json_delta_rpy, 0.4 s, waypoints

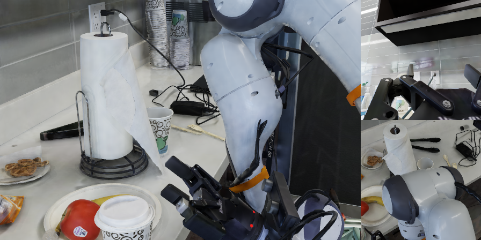R 387 87 188, 76 5 65, 6 -100 0, 89. Camera 307 683 502, 9 -93 -36, -100 -10 0

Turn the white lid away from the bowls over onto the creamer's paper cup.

{"done": true}
